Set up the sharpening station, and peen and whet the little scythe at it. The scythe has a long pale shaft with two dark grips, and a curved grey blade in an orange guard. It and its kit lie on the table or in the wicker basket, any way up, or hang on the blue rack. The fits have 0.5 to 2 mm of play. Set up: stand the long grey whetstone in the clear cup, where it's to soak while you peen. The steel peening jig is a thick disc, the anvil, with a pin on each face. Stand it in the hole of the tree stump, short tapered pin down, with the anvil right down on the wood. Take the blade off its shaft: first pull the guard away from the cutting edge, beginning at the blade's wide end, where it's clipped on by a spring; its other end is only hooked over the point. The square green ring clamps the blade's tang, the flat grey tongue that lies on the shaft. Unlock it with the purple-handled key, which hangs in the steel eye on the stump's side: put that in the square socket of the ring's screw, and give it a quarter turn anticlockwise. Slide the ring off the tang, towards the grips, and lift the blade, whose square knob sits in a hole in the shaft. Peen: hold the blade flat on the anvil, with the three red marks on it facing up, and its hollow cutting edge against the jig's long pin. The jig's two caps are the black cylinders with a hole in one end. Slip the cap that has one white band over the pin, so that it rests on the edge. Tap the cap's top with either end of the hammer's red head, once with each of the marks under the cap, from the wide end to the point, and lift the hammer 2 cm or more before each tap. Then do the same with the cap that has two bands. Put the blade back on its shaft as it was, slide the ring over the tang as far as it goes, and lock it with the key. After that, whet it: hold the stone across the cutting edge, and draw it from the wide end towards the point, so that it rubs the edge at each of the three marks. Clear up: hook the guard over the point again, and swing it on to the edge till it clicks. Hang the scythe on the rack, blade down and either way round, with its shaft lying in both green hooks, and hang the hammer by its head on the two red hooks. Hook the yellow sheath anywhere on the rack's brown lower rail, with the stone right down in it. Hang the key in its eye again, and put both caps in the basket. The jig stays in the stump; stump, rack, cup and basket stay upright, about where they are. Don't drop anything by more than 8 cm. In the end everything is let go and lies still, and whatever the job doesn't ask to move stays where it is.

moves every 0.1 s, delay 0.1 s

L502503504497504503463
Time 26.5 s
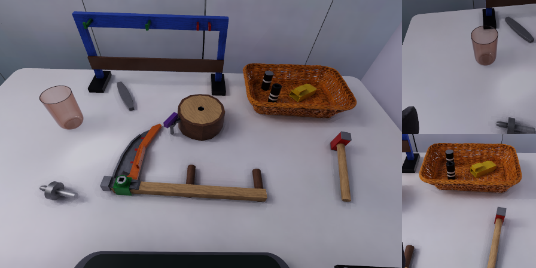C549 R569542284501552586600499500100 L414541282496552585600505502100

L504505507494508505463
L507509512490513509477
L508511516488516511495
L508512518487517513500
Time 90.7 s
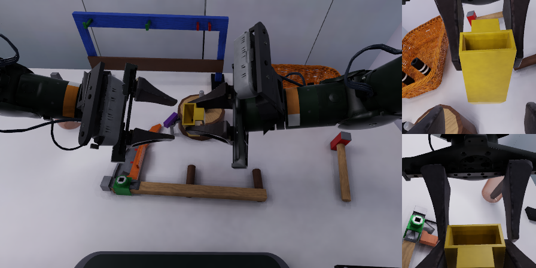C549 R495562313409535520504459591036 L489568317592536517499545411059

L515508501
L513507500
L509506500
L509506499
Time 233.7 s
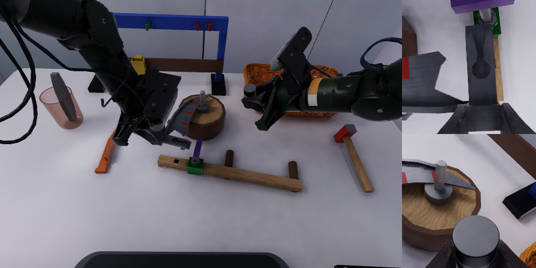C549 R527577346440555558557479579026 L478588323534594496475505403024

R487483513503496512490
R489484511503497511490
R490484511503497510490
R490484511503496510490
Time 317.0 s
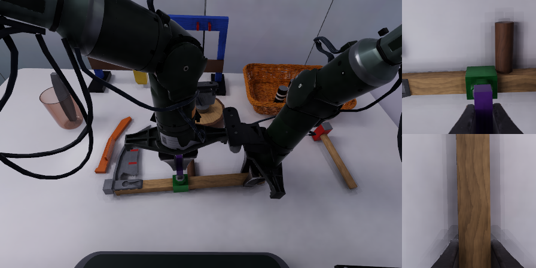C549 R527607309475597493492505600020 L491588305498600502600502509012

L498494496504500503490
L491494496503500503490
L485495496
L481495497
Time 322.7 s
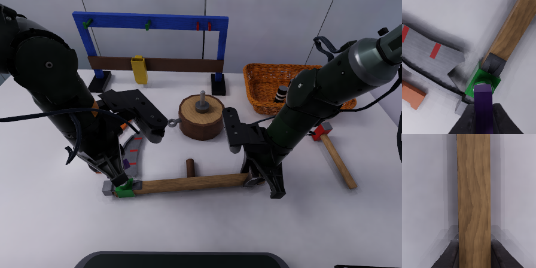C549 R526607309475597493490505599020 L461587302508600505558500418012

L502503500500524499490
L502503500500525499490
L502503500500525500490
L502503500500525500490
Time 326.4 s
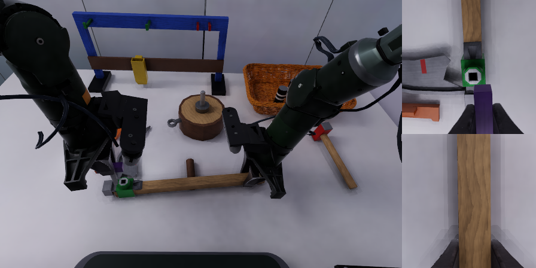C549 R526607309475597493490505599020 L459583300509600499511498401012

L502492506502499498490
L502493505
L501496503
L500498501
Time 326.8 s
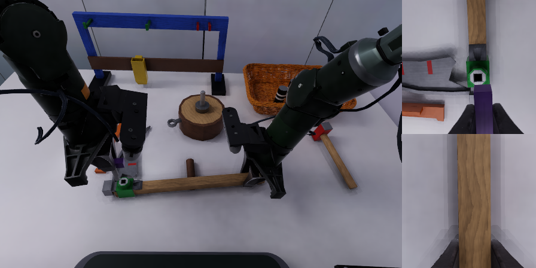C549 R526607309475597493490505599020 L460581302510599500511499401012

hold
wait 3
L507499513500497500490
L513498527501493500490
L512500526500493500490
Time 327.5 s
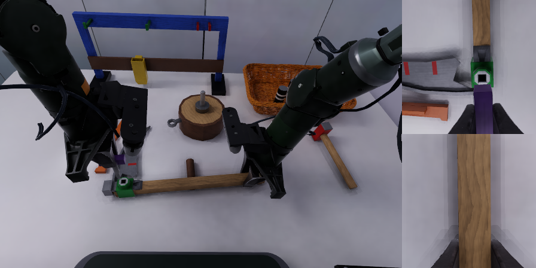C549 R526607309475597493490505599020 L461580304511599502513500401012

L512502528500491500490
L513503531500490501490
L516502537500488501490
L511503527500491501490
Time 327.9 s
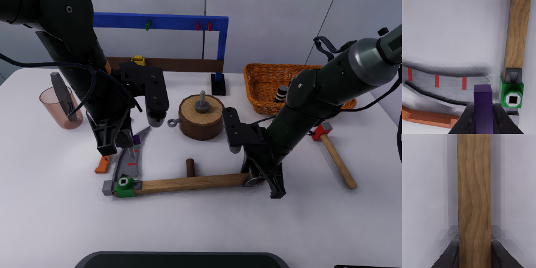C549 R526607309475597493490505599020 L467579314512599504522501403012

L511503527500491501490
L513503530499490502490
L515503535500489502490
L511503527500491501490
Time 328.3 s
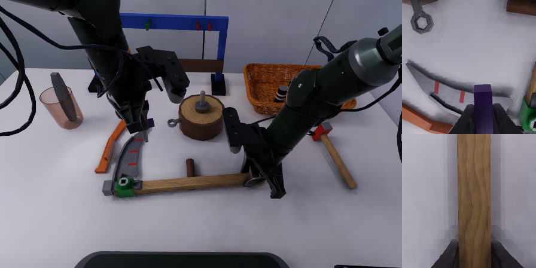C549 R526607309475597493490505599020 L472579324511599506532502405012

L508504522500492501490
L507504519499493501490
L507504518499494502490
L506504516499495502490
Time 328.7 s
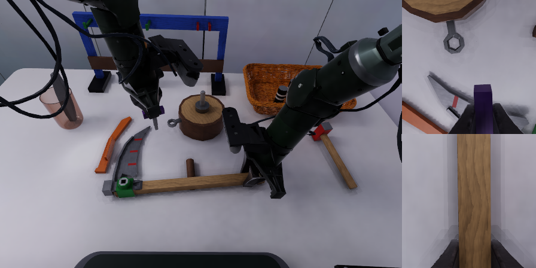C549 R526607309475597493490505599020 L475578332510599508540503409012

L504504513500496501490
L503504511500496501490
L503504509500496501490
L503504509499497501490
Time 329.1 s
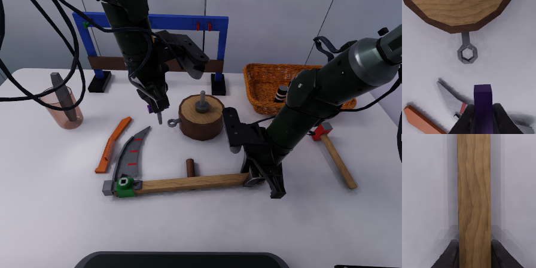C549 R526607309475597493490505599020 L477578336509599508544503410012

L503504509499497501490
L503504509499497501490
L502505506
L500505503
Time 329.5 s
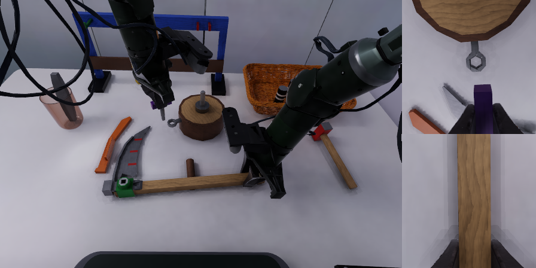C549 R526607309475597493490505599020 L478578339509599508547503412012

L499505501
L499505500
L499505501
L499505501
L500504500
L500502500
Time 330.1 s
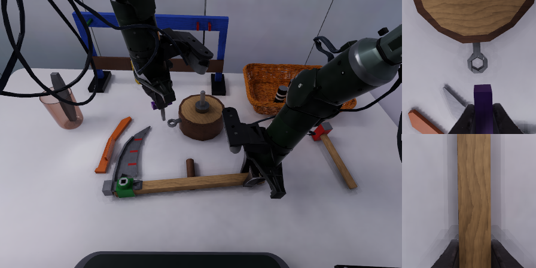C549 R526607309475597493490505599020 L478579339508599507547502412012

hold
hold
hold
L505501503
L508501506
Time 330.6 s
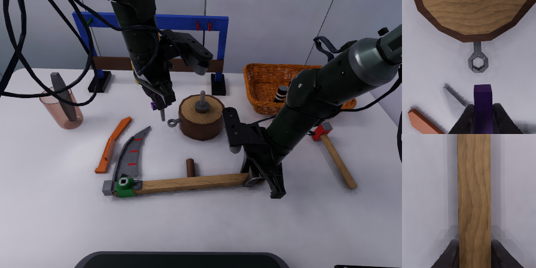C549 R526607309475597493490505599020 L478579339508599507548503412012

L510502507
L509501505
L509501503
L508501500
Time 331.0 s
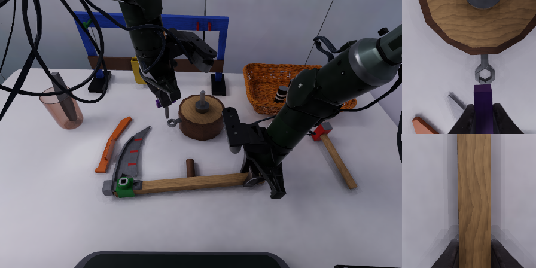C549 R526607309475597493490505599020 L480580342508599508549503413012

L507503499
L506506498
L505506498
L504504498
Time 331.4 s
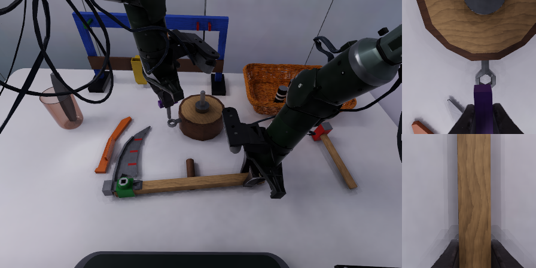C549 R526607309475597493490505599020 L481581343508599507549502413012

L504501498
L505500498
L505500498
L505500498
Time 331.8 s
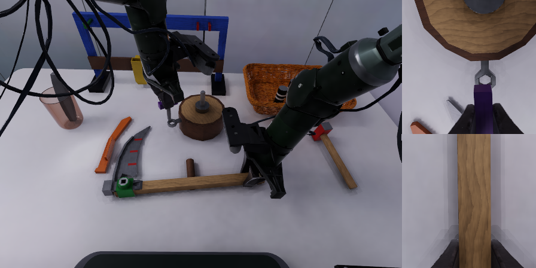C549 R526607309475597493490505599020 L481582342507599507549502413012

L503501499
L502501499
hold
hold
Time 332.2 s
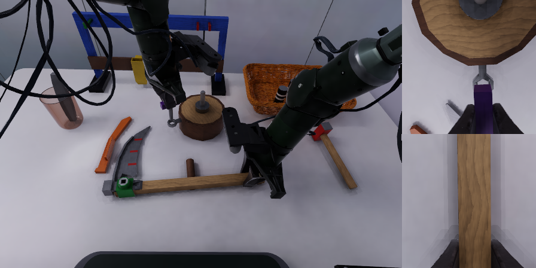C549 R526607309475597493490505599020 L482582342508599508548503412012

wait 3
L500501500
L500503500
L500505500
L500506501499500501490
L500507501
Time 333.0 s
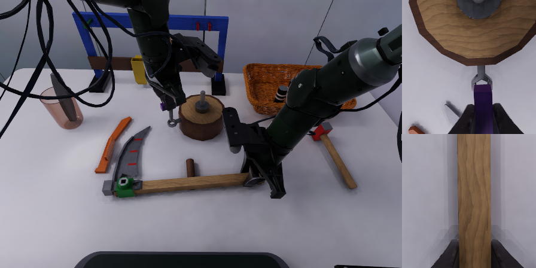C549 R526607309475597493490505599020 L482583342508599507548503412012

L500507501
L501503501
hold
L500505501
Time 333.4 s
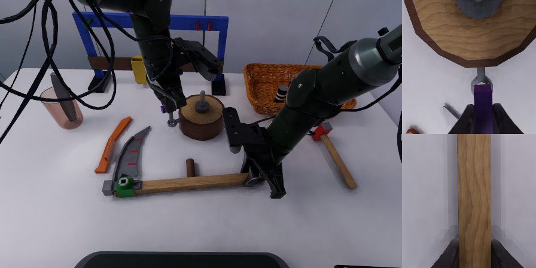C549 R526607309475597493490505599020 L482585342507600507548502412012

L500510501
L500514501
L500516500
L500515500
L500512501501500500490
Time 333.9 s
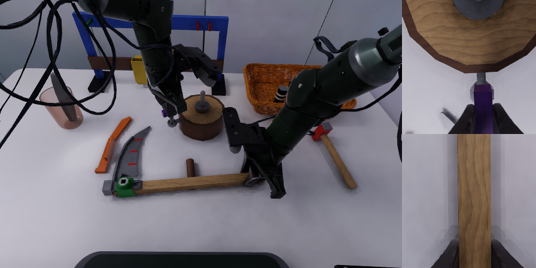C549 R526607309475597493490505599020 L483588342507600507548502412012

L500510501
L500510501
L500510500
L500510500
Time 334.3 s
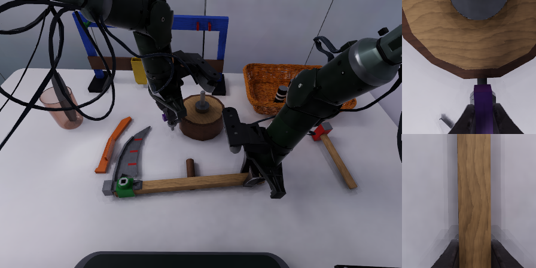C549 R526607309475597493490505599020 L483592342507599508548503412012

L500508500
L500505500
L500502500
hold
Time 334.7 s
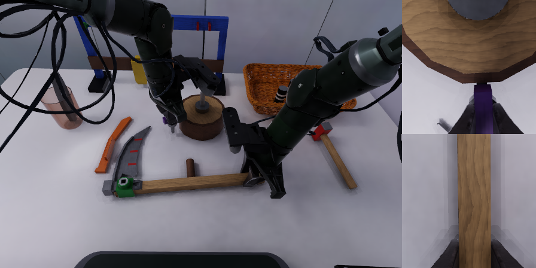C549 R526607309475597493490505599020 L483594342507599508548503412012

hold
L500501500500500500514
L500501500500500499513
L500501500500500499510
hold
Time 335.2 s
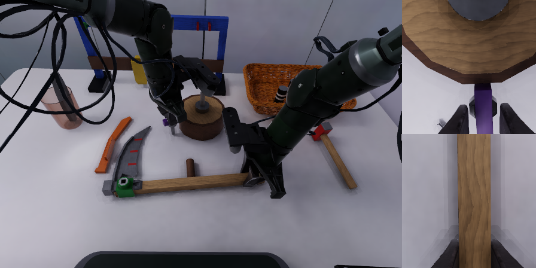C549 R526607309475597493490505599020 L483594342508599508548503412023

hold
hold
hold
hold
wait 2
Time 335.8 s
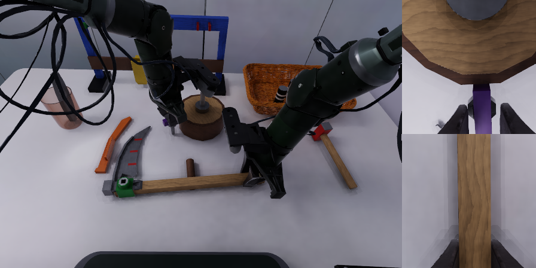C549 R526607309475597493490505599020 L483594342508599508548503412023

L496484501501498500532
L493469501501497500532
L480466502503492498519
L468468504504488497500
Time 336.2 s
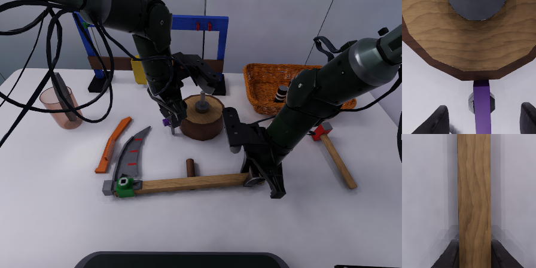C549 R526607309475597493490505599020 L482590342509599508549503413054

L462476506505485497500
L460481506506484496500
L460482507507483496500
L463483507507484496500
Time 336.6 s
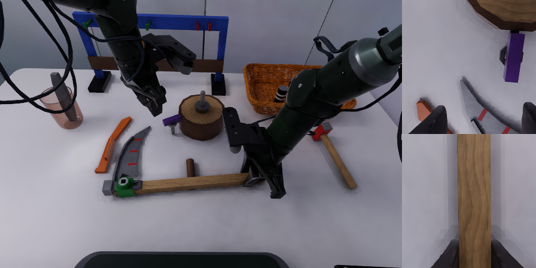C549 R526607309475597493490505599020 L470583343510598514562505421055

L462482508507484496500
L460481507507484496500
L461482507506485496500
L460482507506484496500
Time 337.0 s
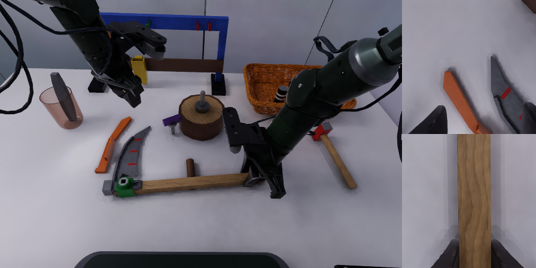C549 R526607309475597493490505599020 L458578344511597522574507433055

L460482507506484495500
L462482506506484495500
L462482506507484495500
L461482506507483495500
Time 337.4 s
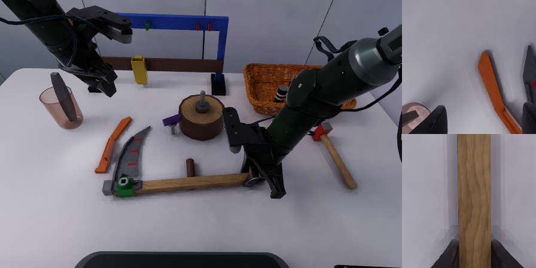C549 R526607309475597493490505599020 L445574346511595529585507447055

L463483506507484495500
L462484506507484496500
L463485506507484496500
L465487506507485496500
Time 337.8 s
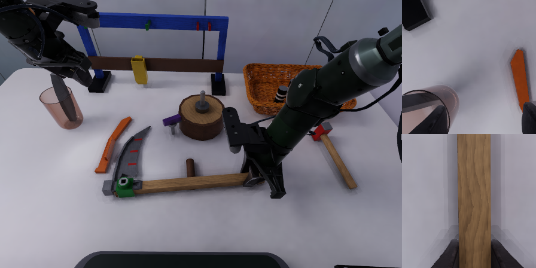C549 R526607309475597493490505599020 L432569347509592537593506463055

L476490505505489497500
L481492504505491497500
L482494503504492498500
L483495503504492498500
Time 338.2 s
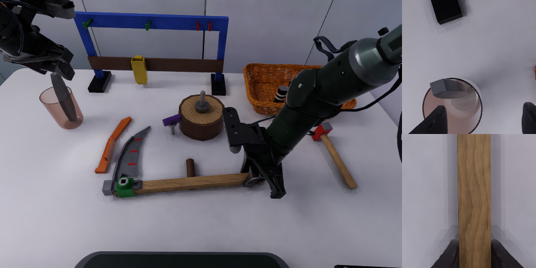C549 R526607309475597493490505599020 L424568349507590542597505474055

L484495503504493498500
L487495503504494498500
L489495503503495499500
L490495503503496499500
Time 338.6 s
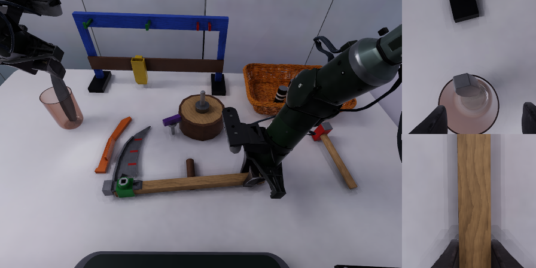C549 R526607309475597493490505599020 L419568349505589545598503482055

L491495503503496499500
L490495503503496499500
L493495503503497499500
L496495502
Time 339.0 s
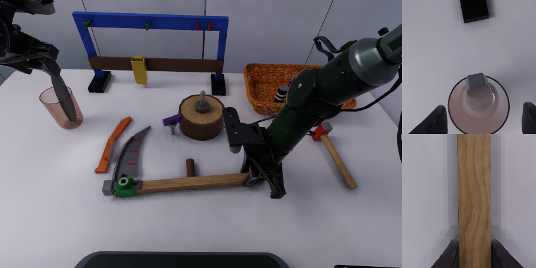C549 R526607309475597493490505599020 L416568350505588546599502486055

L498495501
L499495501
L499495501
L499495502
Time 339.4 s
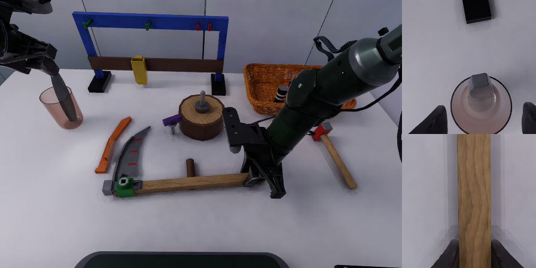C549 R526607309475597493490505599020 L416567350505588547599502487055

L499496501
L499498501
hold
hold
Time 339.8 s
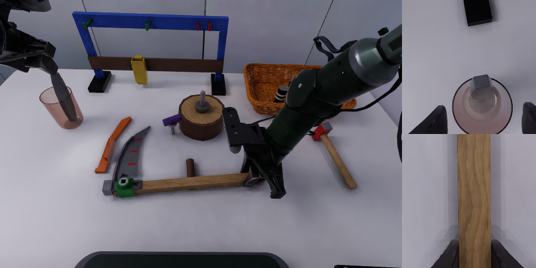C549 R526607309475597493490505599020 L416567350504588548599502487055

hold
L501509506501497501480
L502517510502495502480
L502520511501494502490
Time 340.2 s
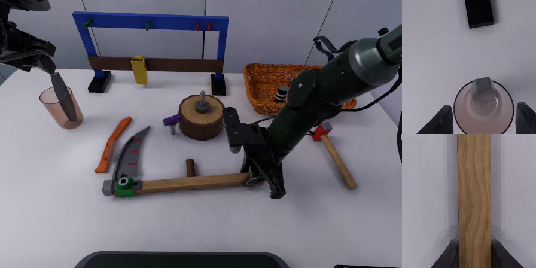C549 R526607309475597493490505599020 L415567351503587550599503489042

L503523510500496502500
L503521508499497501500
L503519507
L503515505
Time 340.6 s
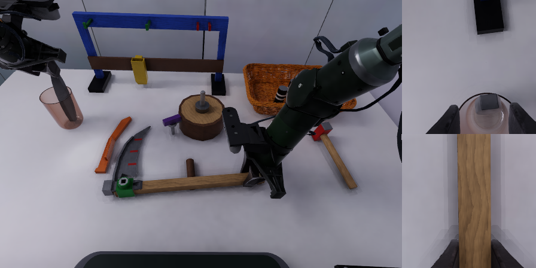C549 R526607309475597493490505599020 L415572354499586552600505495036

L503514504
L504514503
L504514504
L504514504
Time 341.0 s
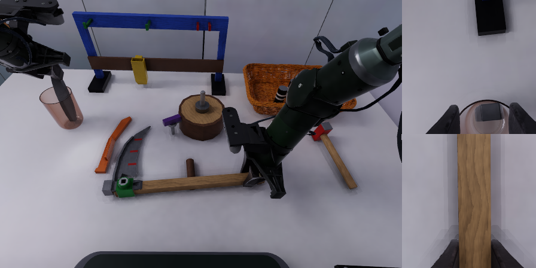C549 R526607309475597493490505599020 L415575356499586552600504495036

L503513503
L503510502
L503507501
L503506500
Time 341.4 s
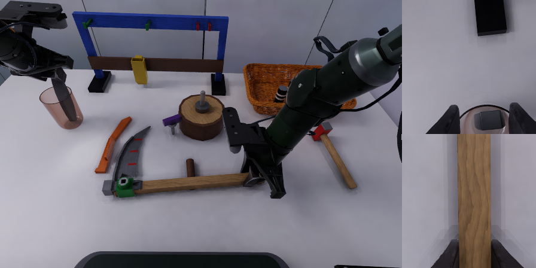C549 R526607309475597493490505599020 L415577357499586551600504496036

L503506500
L503506500
L503505500
L502503500
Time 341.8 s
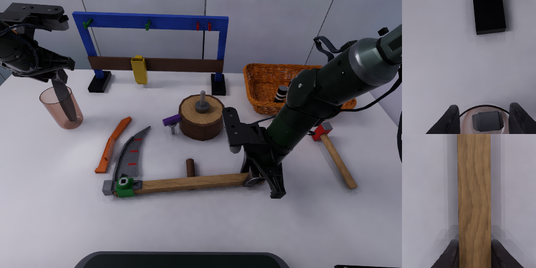C549 R526607309475597493490505599020 L416578357499586551600504495036

hold
hold
hold
hold
L500500500500500501464
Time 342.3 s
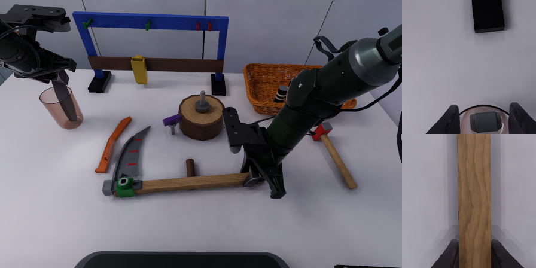C549 R526607309475597493490505599020 L416578357499586550600505495036

L500500500500500500464
L500500500500500500478
L499499500500500500479
L499500500500500500479
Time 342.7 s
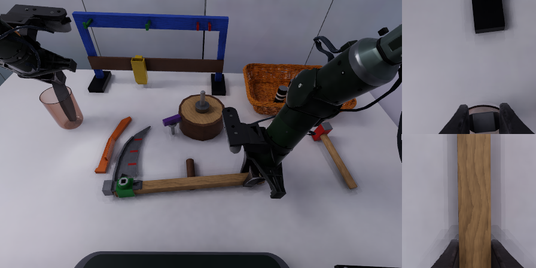C549 R526607309475597493490505599020 L416578357498586550600505495022

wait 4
L500487501
L500475501
L500465501
L500457502
L500455501
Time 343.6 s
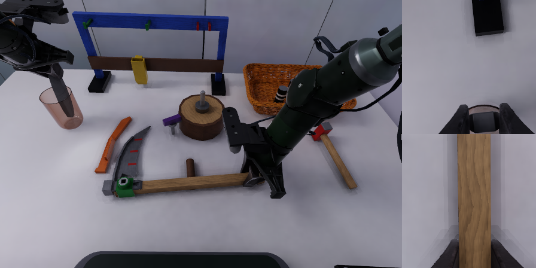C549 R526607309475597493490505599020 L416573357498587549600505494022

L501455500
L501456499
L501456499
L502456499
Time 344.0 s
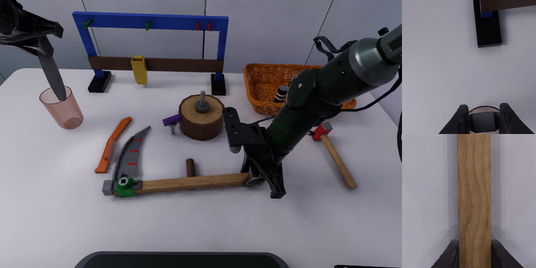C549 R526607309475597493490505599020 L416560359498587550600505494022

L502456499
L502469498
L502481497
L501491497
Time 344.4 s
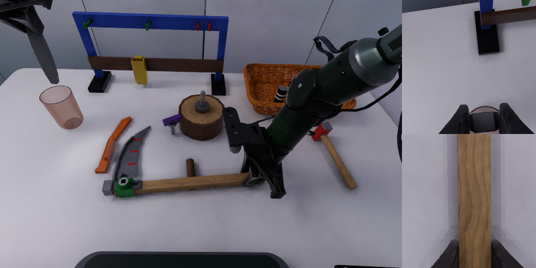C549 R526607309475597493490505599020 L416550359499587550600505494022

L501493497
L506493491499495497490
L511493485498490494490
R500500500504500500490 L517497478496484491490
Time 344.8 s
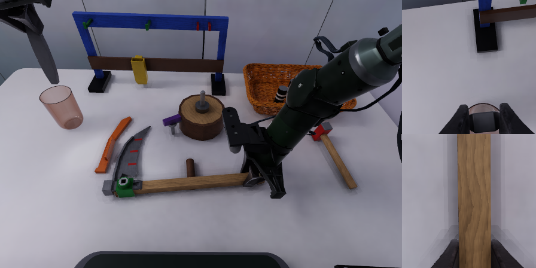C549 R526607309475597493490505599020 L417549358499587549600503497022

R500499500508500501490 L520503473494481489490
R500498499511500501490 L521511469493480487490
R500497500513499502490 L520516469492480486490
R499497501510498501490 L520520469492479486490
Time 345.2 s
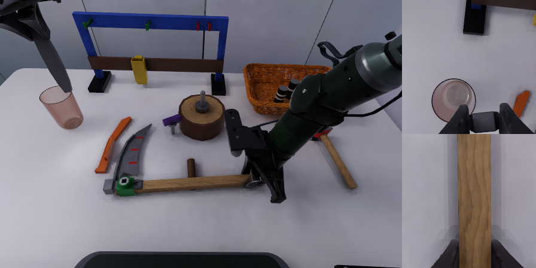C549 R527607308475597499492499600020 L424550350500590544598491517022

R499497502507498501490 L521521469492479486490
R498497502504497500490 L523523469492479487490
R499497502503497500490 L523523470493479487490
R498497502503497500490 L524524471493478487490
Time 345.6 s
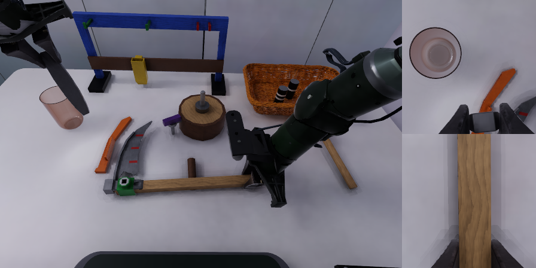C549 R527607308474597504493494600020 L431557340503594535590482540022

R498497502503498500490 L524525472493478488490
R499497502503498500490 L517516481495485491490
R499498503 L517516481496485491490
R499498502 L519519478496484489490
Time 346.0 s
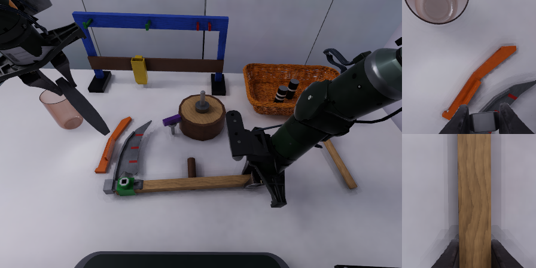C549 R527607308474597505493493599020 L438565332506596528577477560022

R499499501 L523523474494480487490
R499499502 L524526472493478486490
L516517481495485490490
L515515483496486491490
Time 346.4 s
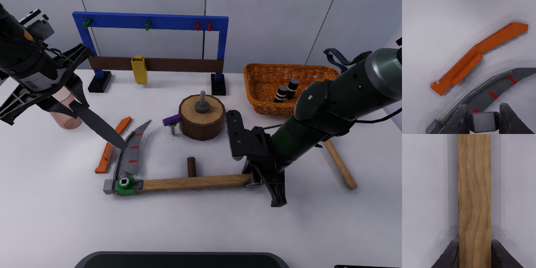C549 R527607309474596506492492599020 L444572324512596523560474576022

L514513484497488492490
L515514483497487492490
L510510487497491494490
L509508489498492495490
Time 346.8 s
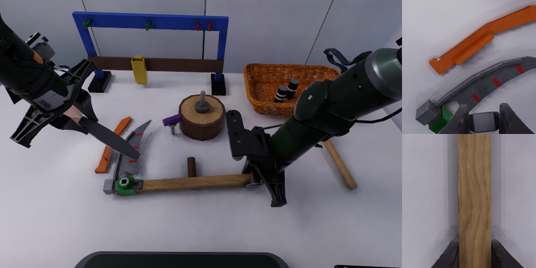C549 R527607309474596506492492599020 L449577319517596521547473584022

L508507490498493495490
L508508490498493495490
L507507491498494496490
L506506492499495497490
